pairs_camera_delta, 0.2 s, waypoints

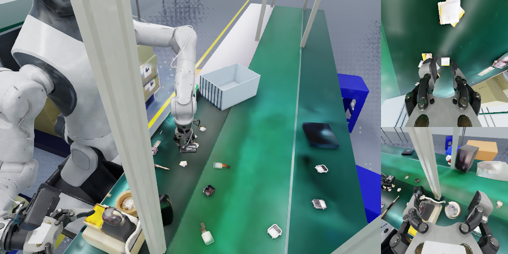R -228 252 486, 96 19 20, 1 69 -72, 121. L -32 94 1056, 0 74 67, -100 6 -7, 30. Camera 803, 0 -74 -67

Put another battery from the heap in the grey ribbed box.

L: position x=-1 y=+5 z=+6 rotation rx=+0.1 ry=+0.0 rz=+0.1 grip=+1
